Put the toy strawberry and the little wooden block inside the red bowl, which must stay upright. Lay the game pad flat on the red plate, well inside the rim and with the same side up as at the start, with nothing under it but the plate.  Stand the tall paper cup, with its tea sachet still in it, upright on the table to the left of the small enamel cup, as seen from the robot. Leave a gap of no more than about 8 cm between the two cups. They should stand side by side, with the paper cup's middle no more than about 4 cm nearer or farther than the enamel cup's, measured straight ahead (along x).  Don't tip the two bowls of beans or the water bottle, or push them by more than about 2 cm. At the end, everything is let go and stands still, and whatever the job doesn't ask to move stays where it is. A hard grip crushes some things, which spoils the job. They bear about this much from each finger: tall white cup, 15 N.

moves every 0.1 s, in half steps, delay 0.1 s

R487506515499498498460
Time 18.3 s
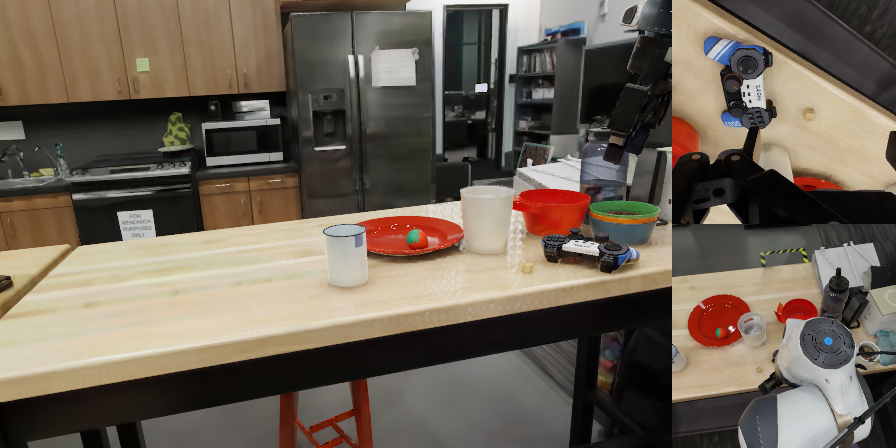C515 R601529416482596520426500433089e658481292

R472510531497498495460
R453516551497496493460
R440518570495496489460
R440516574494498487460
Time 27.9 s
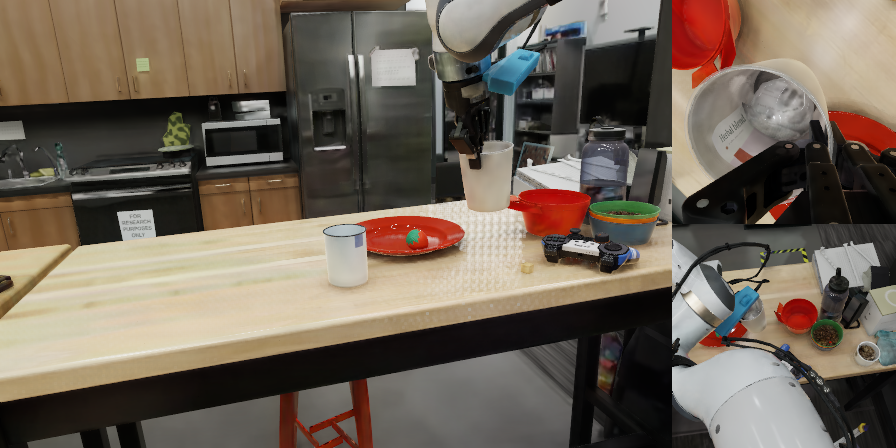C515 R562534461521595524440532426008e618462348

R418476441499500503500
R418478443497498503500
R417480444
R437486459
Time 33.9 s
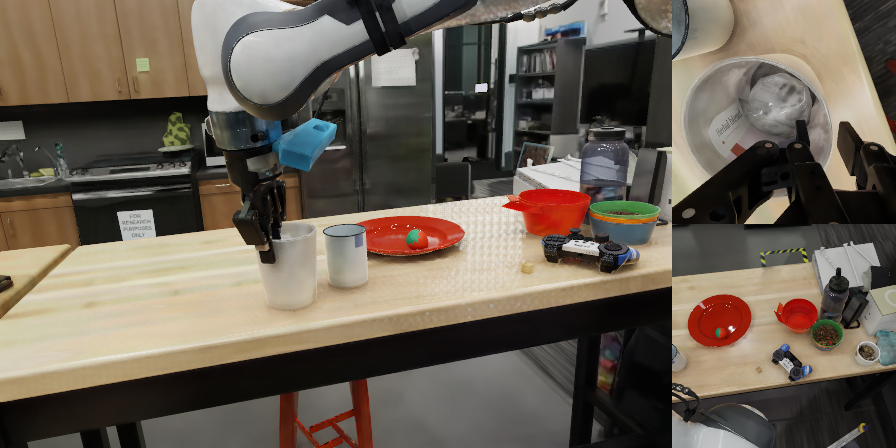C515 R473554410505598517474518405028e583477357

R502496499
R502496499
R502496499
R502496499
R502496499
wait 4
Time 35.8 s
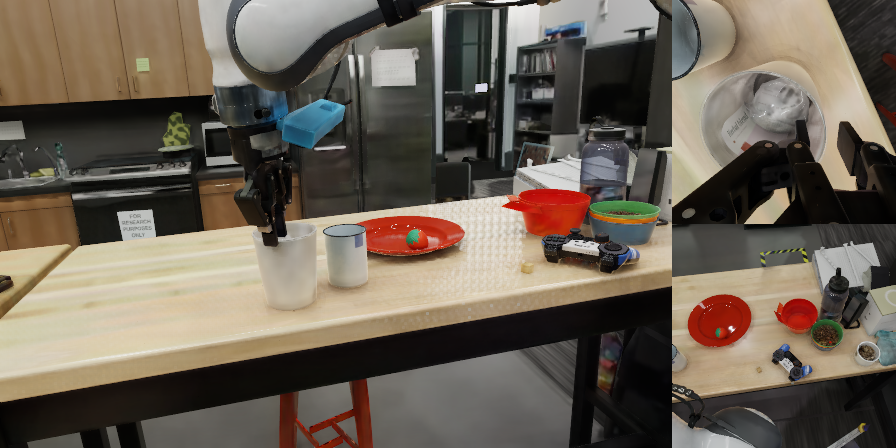C515 R476545409503599515467516407028e587474356

R571468540495530503500
R576494546494528501539
R576508549494528501539
R575516553494528501537
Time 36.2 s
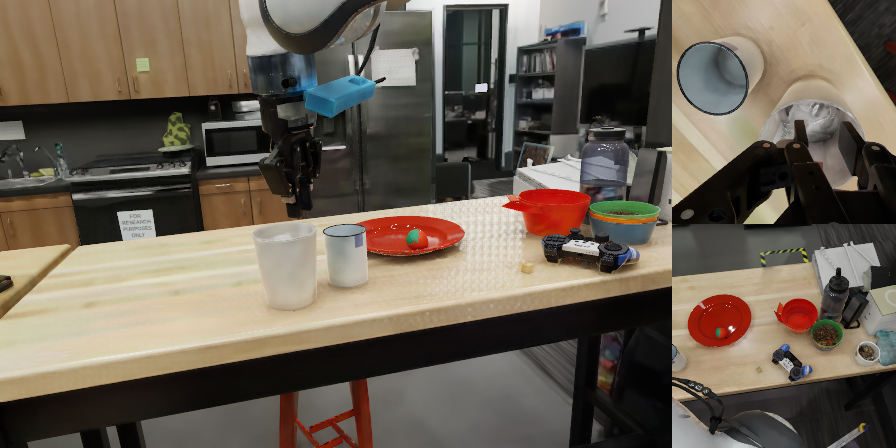C515 R486539416502599513453513413034e593470355

R574518556495528503528
R572518559495526504519
R567518559496526506511
R567518559496526506500
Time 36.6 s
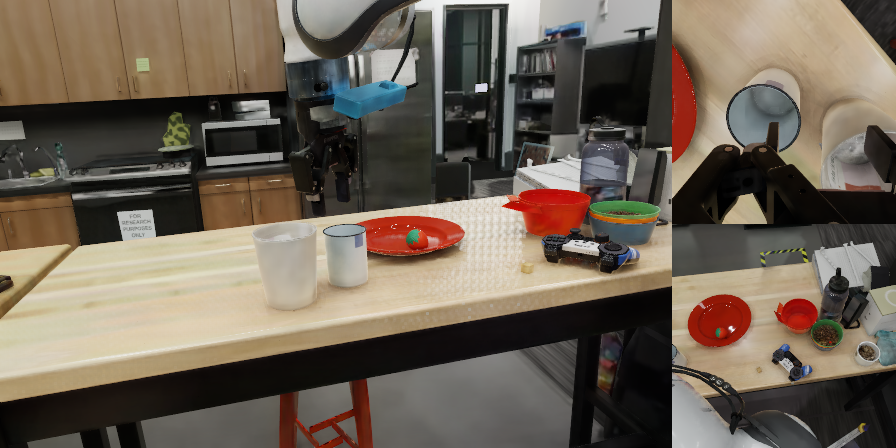C515 R498541425504600509442510419065e598468355

R567520559496526506500
R565520560498526505500
R565520560498526505500
R564518561497526503500
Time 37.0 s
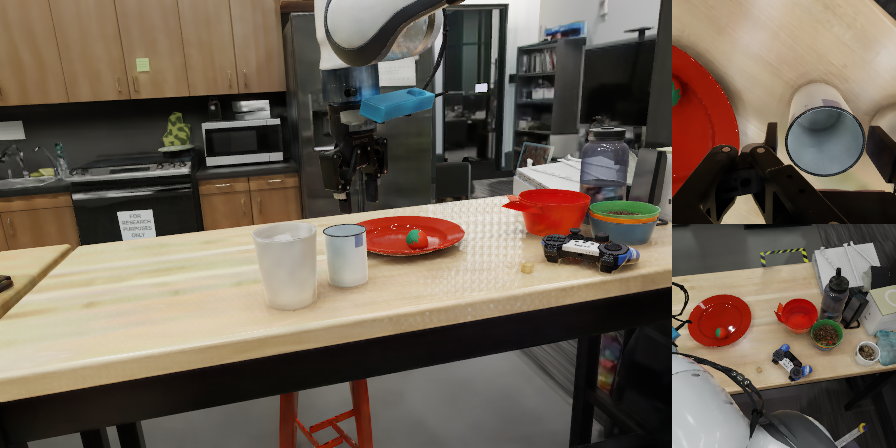C515 R509544435503600507431507428066e601467356

R564518561495526504500
R560520563495524504500
R559524565497524503500
R555526567497524503500
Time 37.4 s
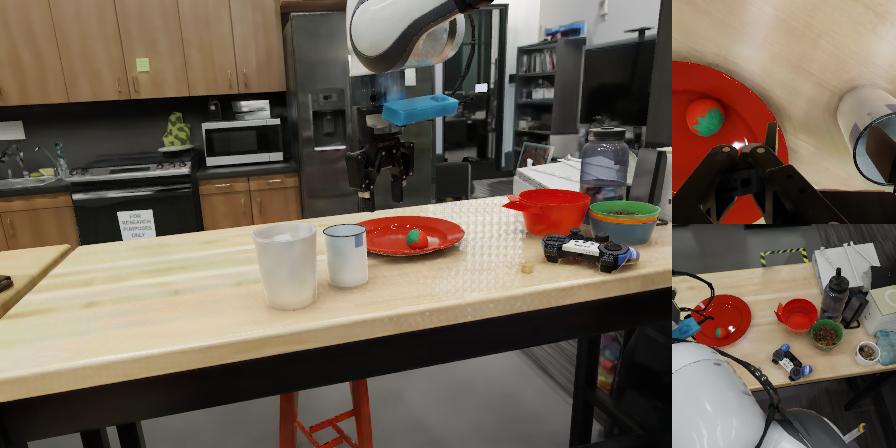C515 R520547444502600504422504437066e604467357

R549532568497524503500
R546538571497522503500
R540542572496520502500
R531548572498518501500
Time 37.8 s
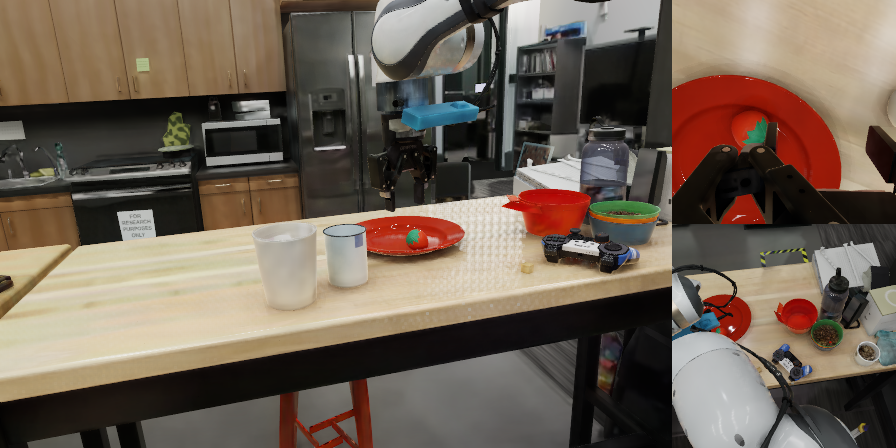C515 R530551453500600502415501447066e605467360

R520548568498516501500
R512542563498514501500
R503532549498510501500
R497524546500508500500
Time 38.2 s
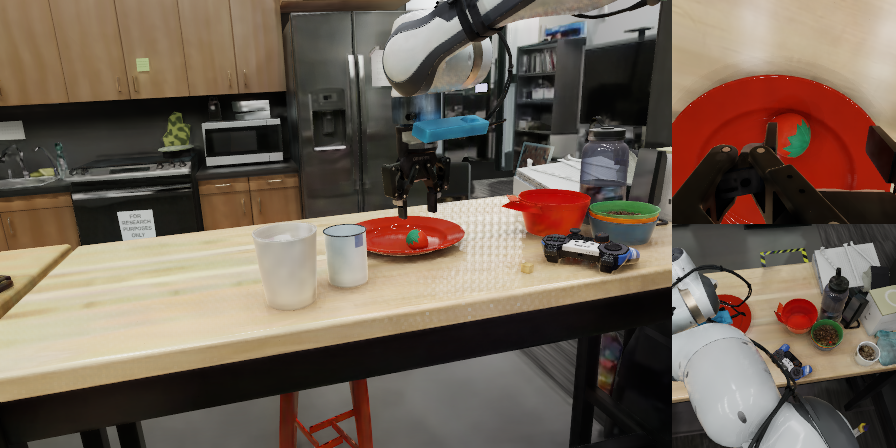C515 R536557461500600500411500454066e604469363

R493520543
R491518542
R490518540500504500500
R489518538
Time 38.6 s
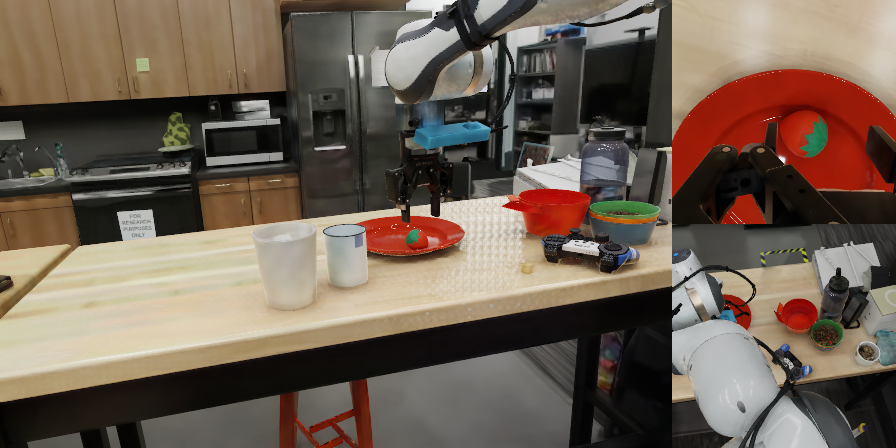C515 R538560464500600500410500456066e604470366

R489514534
R489514534
R489514534500502500500
R489516534
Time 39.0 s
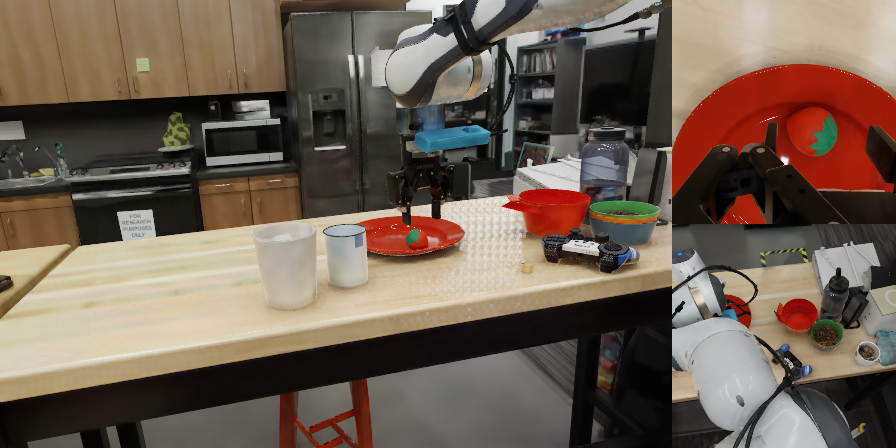C515 R538561466500600499410500457066e603471367

R488512532
R487510528
R485508525
R484506523
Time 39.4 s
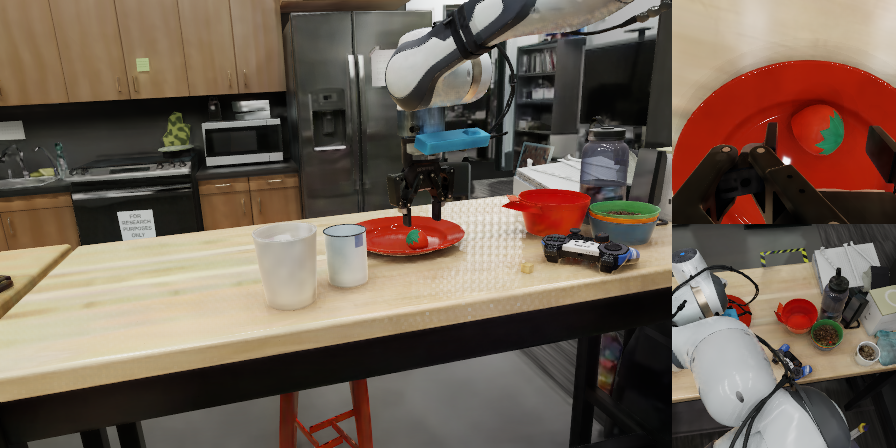C515 R539562467500600499409500458066e602472368

R486504522
R487504519
R492504515
R494502507
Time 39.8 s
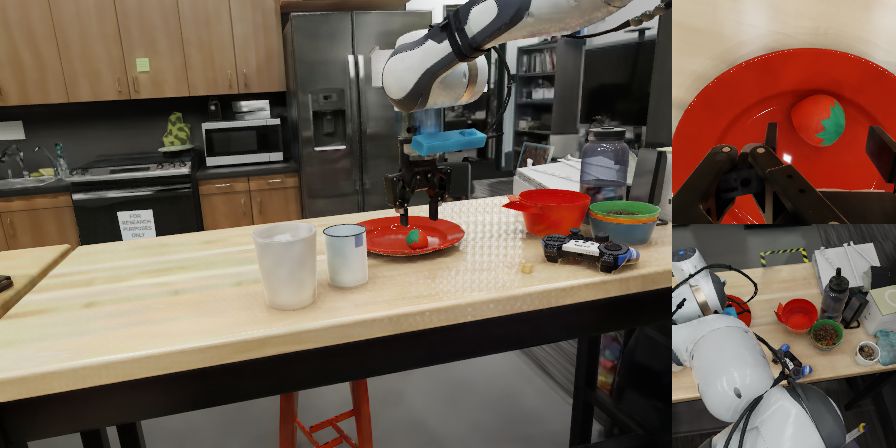C515 R537563470500600500409500458066e601473370

hold
R500498496
R504496494
R504496494
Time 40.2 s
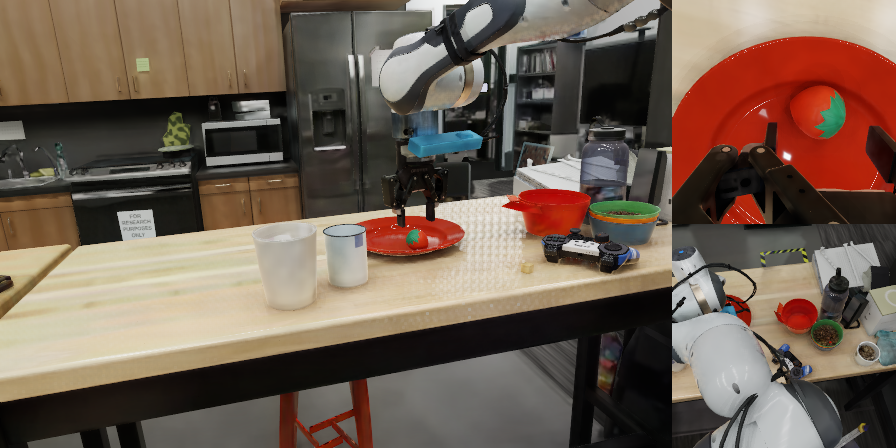C515 R536563471499600500409500458066e600474371

R506498493
R506498493
R506498493
R504496494
R503496497
